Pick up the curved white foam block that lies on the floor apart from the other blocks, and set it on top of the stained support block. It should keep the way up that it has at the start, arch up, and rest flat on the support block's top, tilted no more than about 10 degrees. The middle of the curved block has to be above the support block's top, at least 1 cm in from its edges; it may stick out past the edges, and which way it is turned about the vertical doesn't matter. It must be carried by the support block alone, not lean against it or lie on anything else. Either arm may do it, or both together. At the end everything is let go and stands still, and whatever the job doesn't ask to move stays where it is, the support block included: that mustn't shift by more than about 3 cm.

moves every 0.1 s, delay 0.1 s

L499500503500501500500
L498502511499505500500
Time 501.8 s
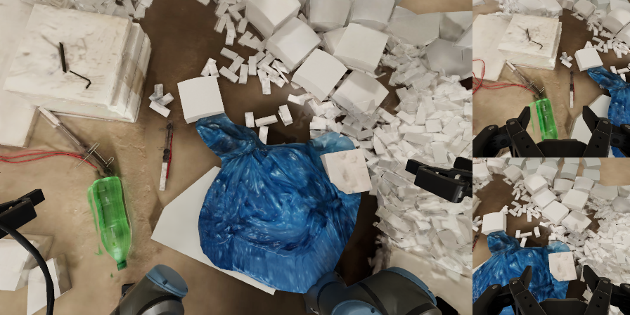C580 R592591264497586550600500505087 L409595250498588548600499505088

L496504524499511500500
L495508537499516500500
L495514550499521501500
L498522560498525501500
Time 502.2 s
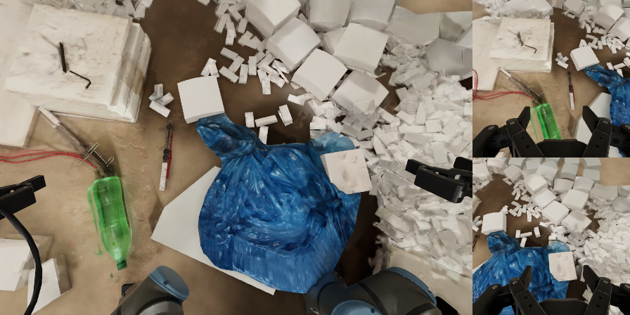C580 R592591264497586550600500505087 L408597259505588547600499490088

L502530570498529501500
L508540576499531500500
L515550581500533499500
L523561582500533499500
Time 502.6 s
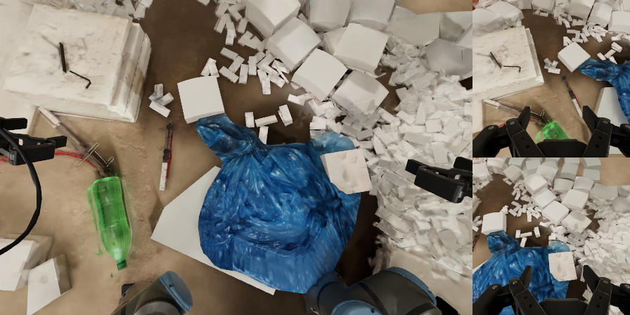C580 R592591264497586550600500505087 L409609285521589540589499455088

L531570580500533499500
L540579575501533499500
L546583567501532499500
L550585558502530498500
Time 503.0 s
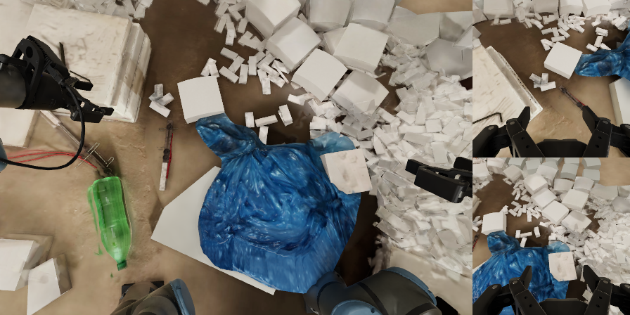C580 R592591264497586550600500505087 L421636313536589528563499422088

L550582547502527498500
L548576537502524498500
L542565526501519498500
L533550518501514498500
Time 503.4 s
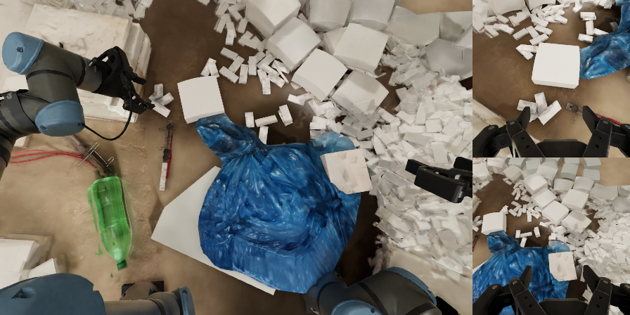C580 R592591264497586550600500505087 L438665330546587516534500406088

L521531510501508499500
L509514505501504500500
L502504501
hold
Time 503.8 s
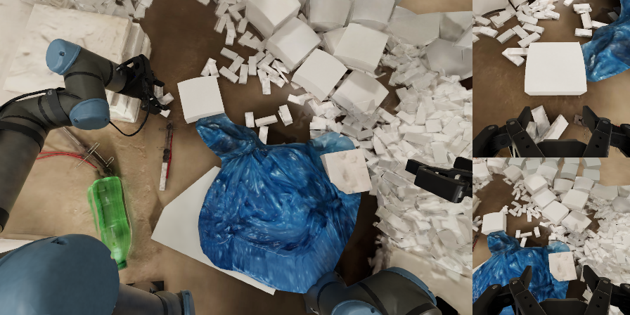C580 R592591264497586550600500505087 L446675333548587512524500403088

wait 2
R498500502500499500500
R493500507499496499500
R485500516498492498500
R477500525497488497500
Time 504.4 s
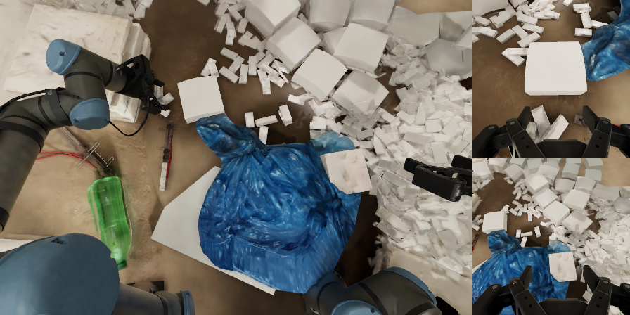C580 R591591265496587550600499508087 L445675333548587512524500403088

R469502534496483497500
R462505541495480497500
R456509548495476496500
R451514553495474496500
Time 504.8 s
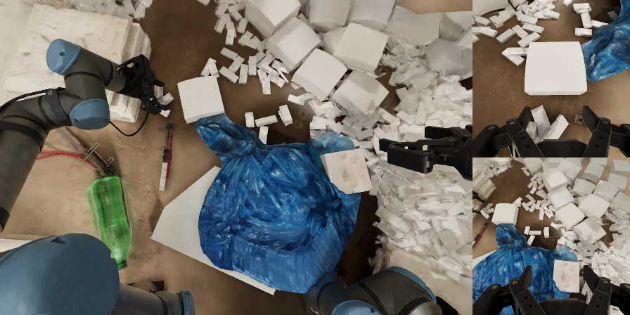C580 R579592278490590543595497530087 L445676333548587512524500403088

R445520557495471497500
R441527561495470498500
R438534563495468498500
R436542564496467499500
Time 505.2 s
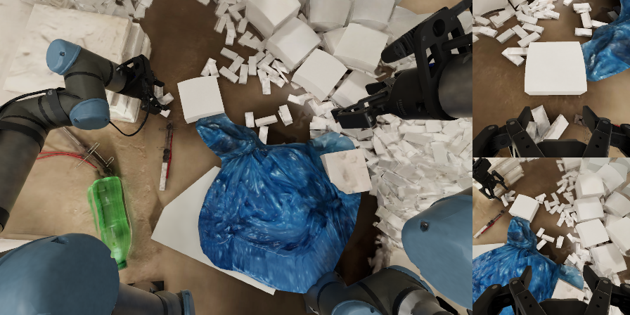C580 R559600299479593532578496562087 L445676333548587512524500403088

R435550562496466501500
R436558560497467502500
R437563556498467503500
R440568552499469504500
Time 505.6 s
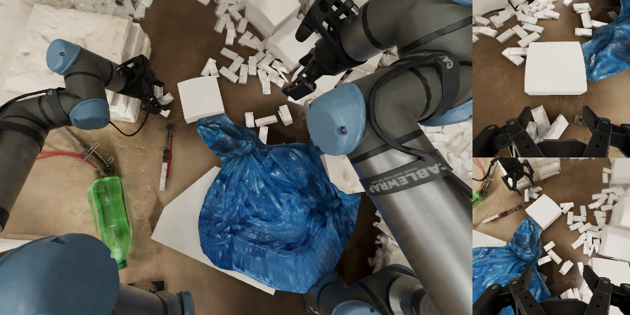C580 R536619321468593516545500589087 L445676333548587512524500403088

R443572546499470505500
R448574540500472506500
R453573534500473506500
R459569528501476506500
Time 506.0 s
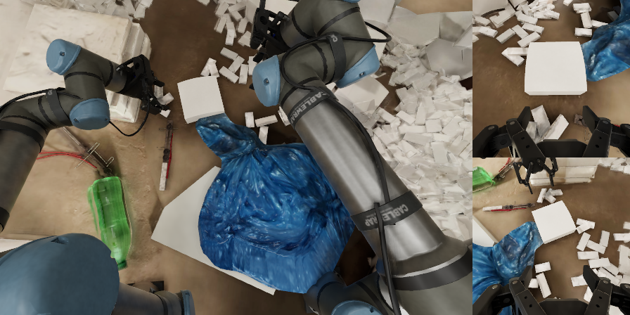C580 R515645338459591501509503600087 L445676333548587512524500403088

R464564522501479506500
R470557516501483506500
R476547512501486505500
R483536508501490503500
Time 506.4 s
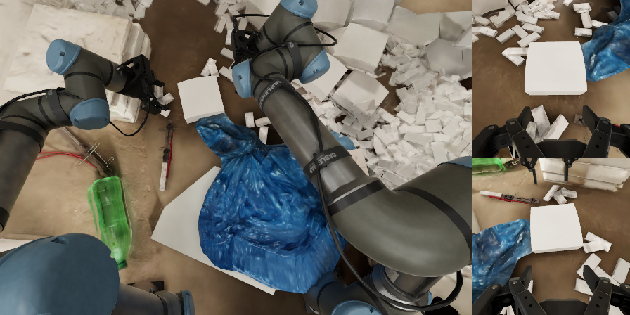C580 R503668345453588491483501599087 L445676333548587512524500403088

R489522504500494502500
R495510502
R498503501
hold
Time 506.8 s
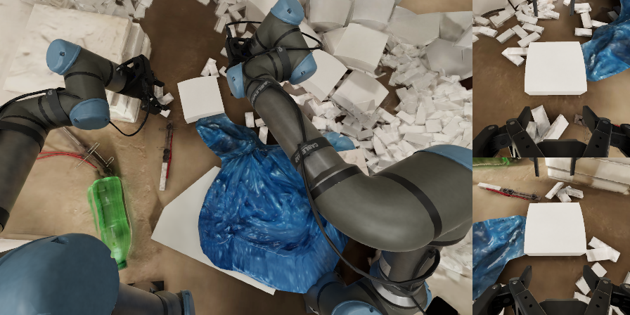C580 R499675347452587488476501597087 L445676333548587512524500403088

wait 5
R499505499 L501505501
R499510499 L502510501
R498515499 L503514501
R498516499 L504515501
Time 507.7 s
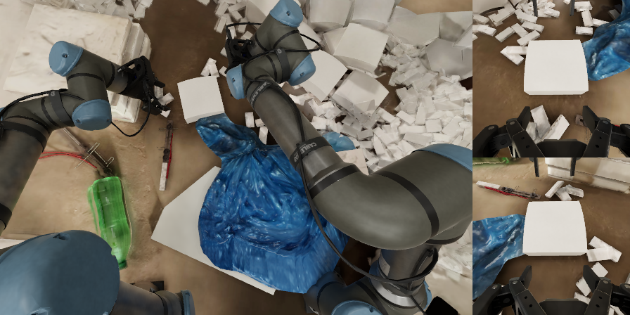C580 R499677347452587488476500597087 L446678334548587512524500403088

R497516498 L504515501
R498515498 L504515501
R497515498 L505514501
R497515498 L505513501
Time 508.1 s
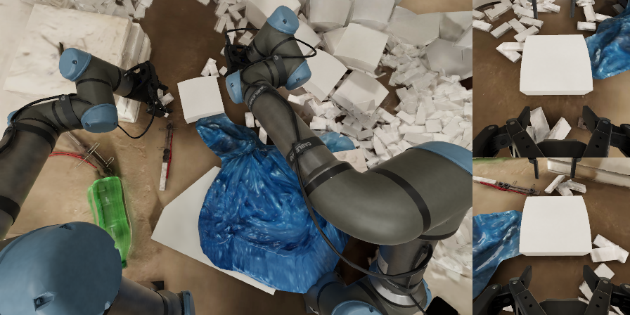C580 R499682347452587488476500597087 L447683334548587512524500403088

R497510499 L504508501
R497509499 L504508501
R497509499 L504508502
R497509498 L505509502
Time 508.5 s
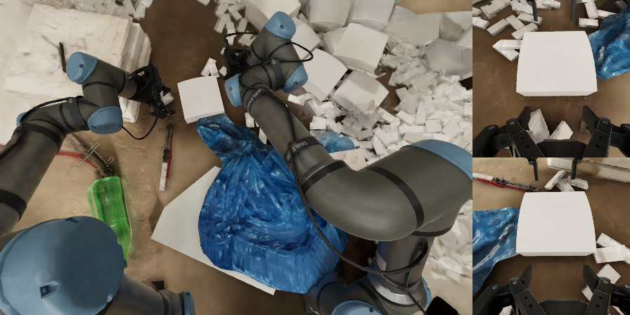C580 R498686347452587488476501597087 L448687334548587512524500403088

R497509498 L505507501
R497508498 L505506501
R496509499 L505506501
R497507498 L505506502
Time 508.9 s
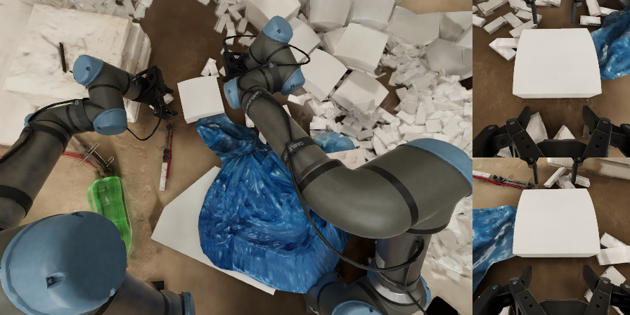C580 R497689346451587488476500597087 L450690334548587512524500403088

R497507498 L505505502
R497505498 L505504502
R496505499 L505502502
R496504499 L505501502
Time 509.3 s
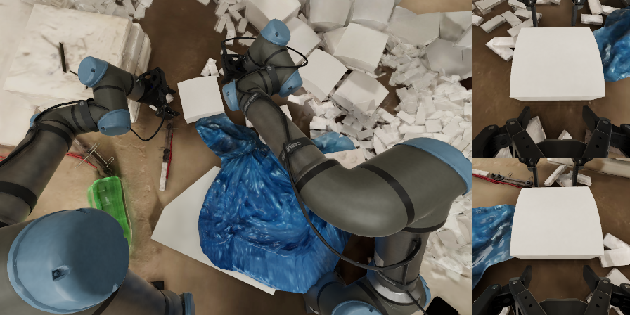C580 R496691346451587488476500597087 L451692335548587512524500403088

R497504499 L504501502
R497503499 L504501502
R497502499 L503501502
R497502499 L503500502
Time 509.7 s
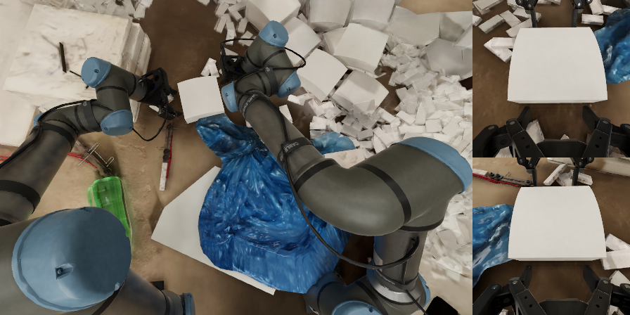C580 R495692346451587488476500597087 L453693335548587512524500403088

R497502498 L503499502
R497502499 L503499502
R497501499 L503499502
R497500499 L503499502
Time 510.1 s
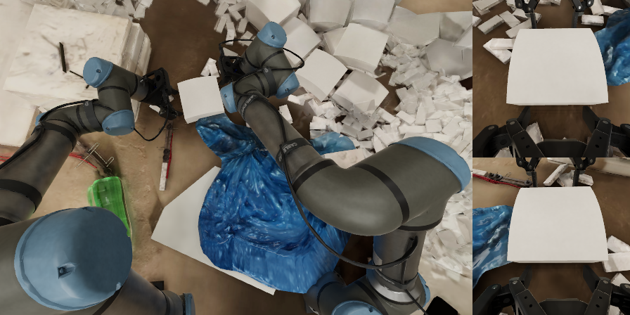C580 R494693345452587487476501597087 L453693335548587512524500403088

R497500499 L503499502
R497500499 L503499502
R497500499 L503499502
R497500499 L504499502
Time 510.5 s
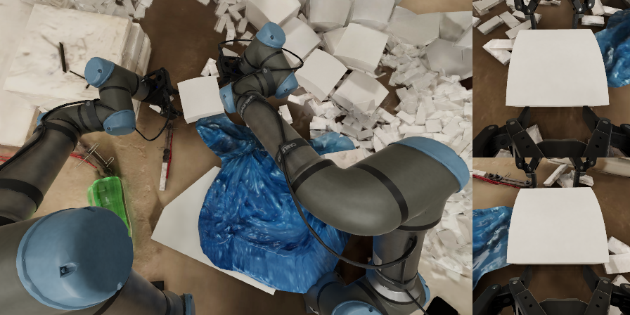C580 R493693345452587487476501597087 L454693335548587512524500403088

R497500499 L503499502
R497501499 L503499502
R497501499 L502499502
R498500499 L502499502
R498500499 L502499502
R498500499 L502499502
R498500499 L502499501
R498500499 L502499501
R498500499 L502498501
R498500499 L502498501
R498496499 L503495501
R498492499 L503491501
R499484498 L504482501
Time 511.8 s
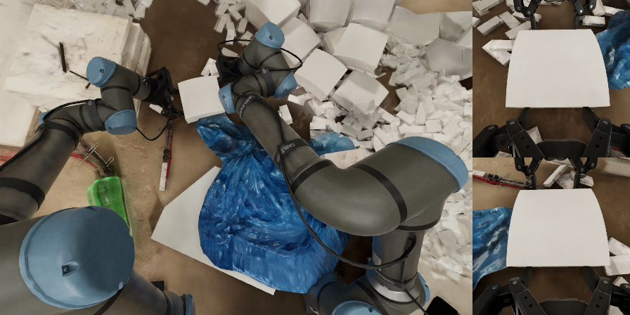C580 R492693345452587487476501597087 L455693335548587512524500403088

R499476498 L505475501
R503467496 L509467499
R507463494 L513463497
R514456489 L520456492
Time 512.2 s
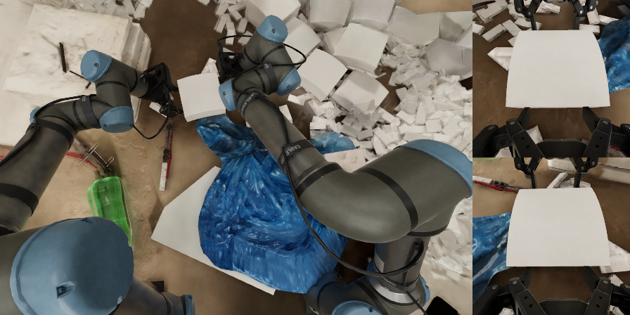C580 R494685344452587487476501597087 L456685335548587512524499403088

R519454486 L525453489
R524453482501501501500 L531453486501501500500
R527456481 L533456484
R530459479 L536459482
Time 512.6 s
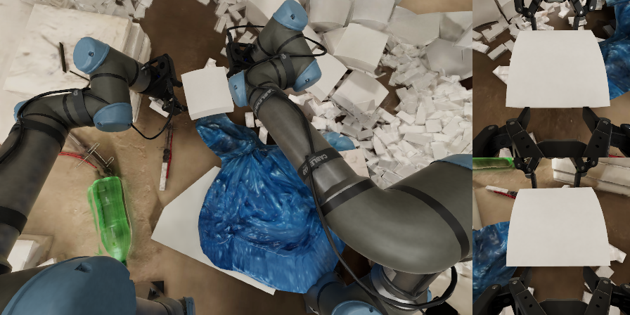C580 R502670339452587488477500597087 L464670331548587512524500403088

R531460479 L537460481500501499500
R533463478 L539463480
R533464477500501500500 L540464480
R535466477 L541465480501501500500
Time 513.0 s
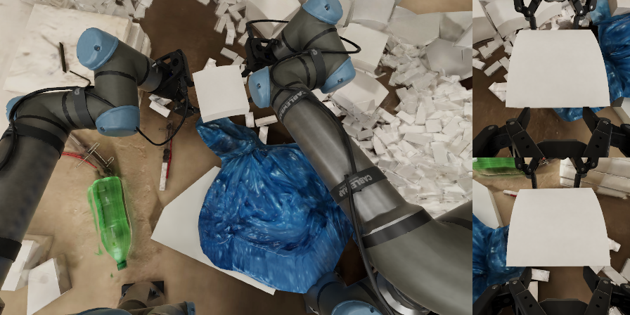C580 R514657332452587489478500597087 L477657323548587511523499403088

R535466476 L541466479
R535467476 L542467478
R535467476 L542467478500501499500
R535467476500501501500 L542467478
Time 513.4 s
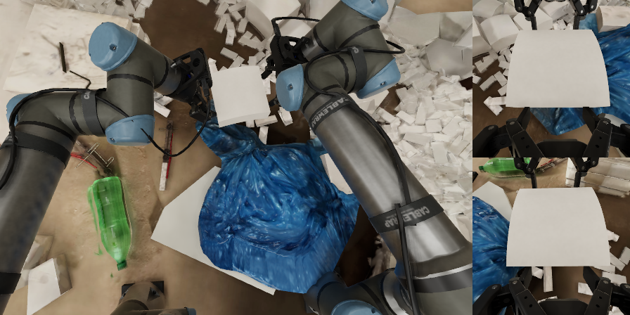C580 R528646324452587489478500598087 L491646316548587511522500402088

R535467476 L541466478
R535467476 L541465478501501499500
R535467476 L542466479
R532470478 L538469481501502499500
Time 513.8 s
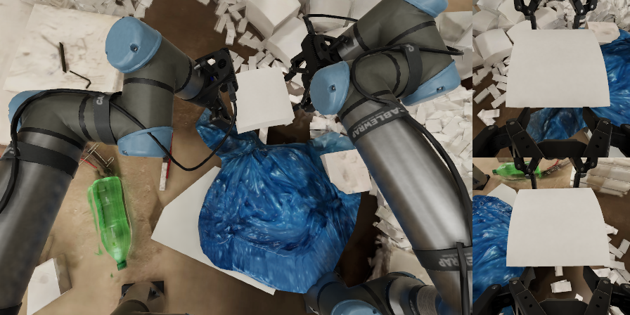C580 R542635316452587489479501598087 L505635308548587510521499402088

R529473480500501501500 L535472482
R521479484 L528476486
R518482487 L524479488
R508489492 L514487493
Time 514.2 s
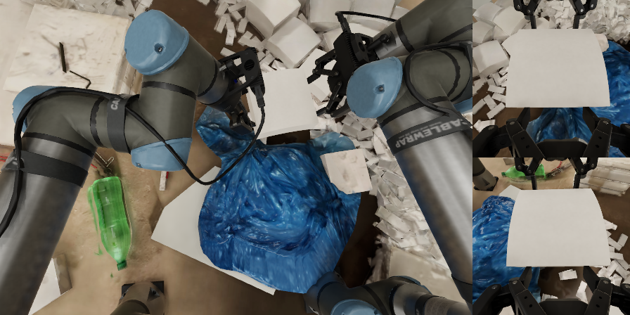C580 R553626309452587490480501598087 L515627302549587509520499402088

R502494496 L508491496
R497497499 L503495499
R497497499 L503496499
R497497499 L503496499
R497498499 L503496499
R497498499 L503496499
R497498499 L503496499
R502499496 L508498497
R507501493 L513499494
R511502491 L517500491
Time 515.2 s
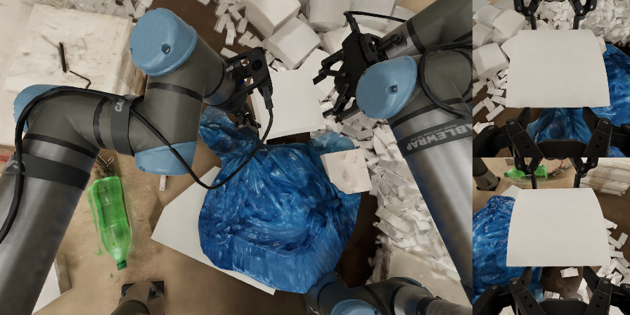C580 R556625308452587490480501598087 L518625301549587509520499402088

R510501491 L516500492
R510501491 L516500492
R511501491 L517500492
R511502490 L517501491501501500500
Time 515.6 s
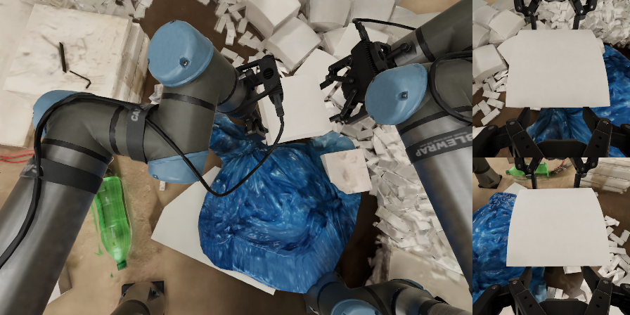C580 R561626305452587490480501598087 L523626298549587509520499402088

R510502491500501501500 L516501492
R510502491 L516501492
R510502491 L517501492
R511502491 L517502491
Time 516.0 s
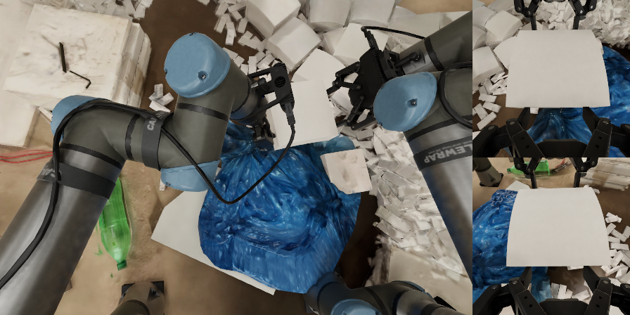C580 R565628302451587490481501598087 L528628295548587510519500402088

R510502491 L516503492
R510502491 L516503492
R510502491 L517503492
R511503491 L517503492
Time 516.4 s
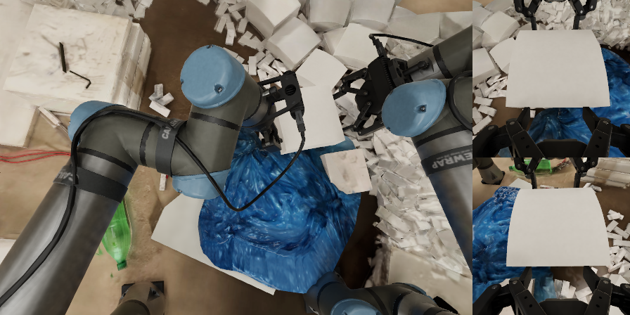C580 R570629299451587490481501598087 L532629292548587510519500402088

R510502491 L516502492500501499500
R510502491 L516503492
R510502491 L517503492
R511503491 L517503492
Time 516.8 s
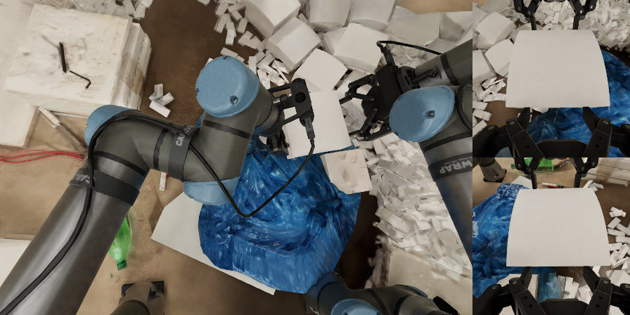C580 R575631297451587490481501598087 L537631290548587509519500402088

R510503491500501500500 L516503492
R510503491 L516503492
R510503491 L517503492
R510503491 L517503492
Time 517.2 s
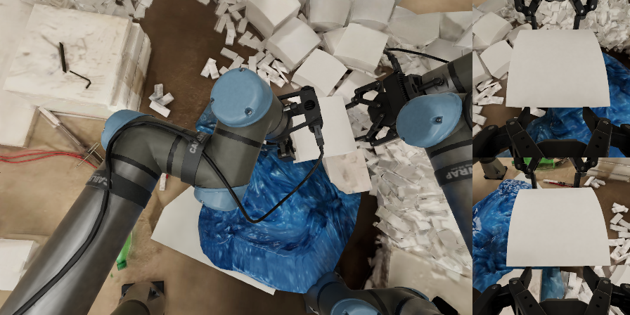C580 R579633294452587491482501598087 L542633287548587509519500402088

R509503491 L516503492500501499500
R509503491 L516503492
R510503491 L517503492
R511504491 L518503492
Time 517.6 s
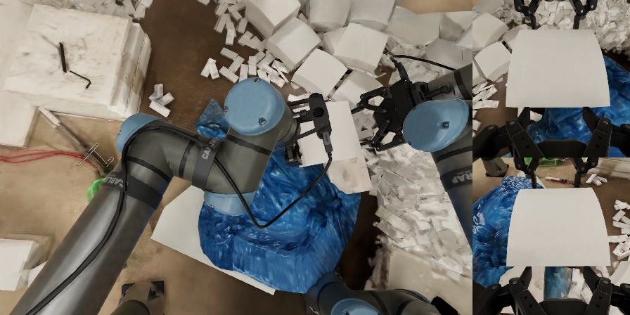C580 R584635291452587491482501598087 L546635285548587509518499402088

R510504491 L516503492
R509504491 L516503492
R509504491 L516503492501501499500
R510504491 L517504492
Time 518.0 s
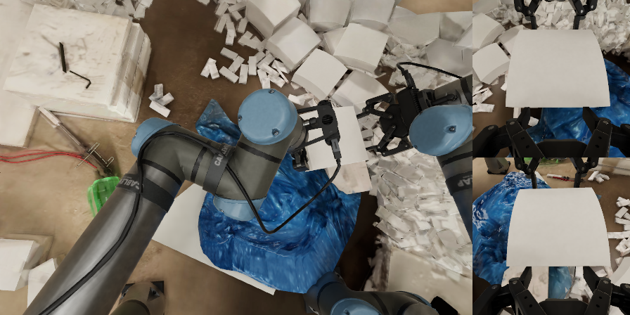C580 R589637288452587491482501598087 L551637282548587508518499402088

R509504492500501501500 L516503493
R509504491 L516503492
R509504491 L516504492
R510504491 L517504491
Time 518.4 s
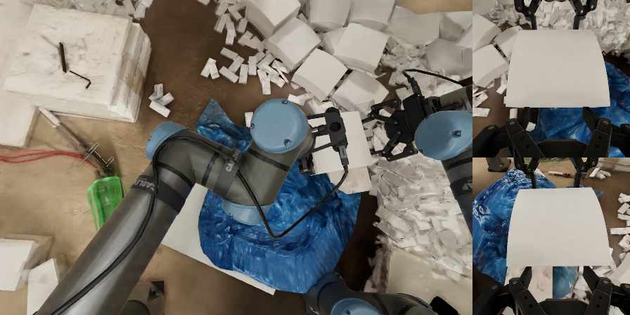C580 R593639286451587491483501599087 L555639280548587509518500402088

R509504492 L516504492
R509504492 L516504492
R509505492 L516504492
R510505491 L517505492500501499500
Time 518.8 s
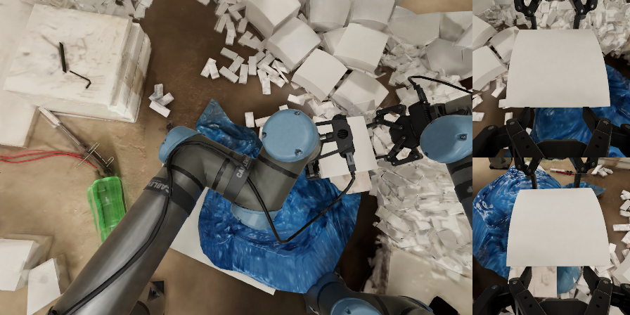C580 R598641283451587491483501599087 L560641277549587509518500402088

R509505491 L516504492
R509505492 L516504493
R509506492 L516503493
R509507492 L516504493
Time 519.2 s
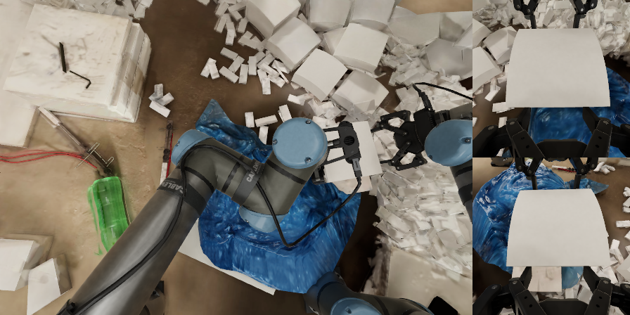C580 R602643281451587491483500599087 L564644274548587508517499401088

R508507492 L515503493
R508507492500501501500 L515504493
R509507491 L515505493501501499500
R509508491 L516506492
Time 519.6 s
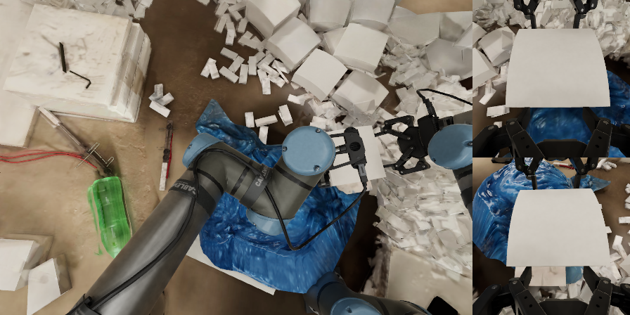C580 R606646278451587492484500599087 L568646272548587508517500401088

R508507492 L515505493
R508508493 L515506493
R508509493 L515506493
R508510492 L515507493
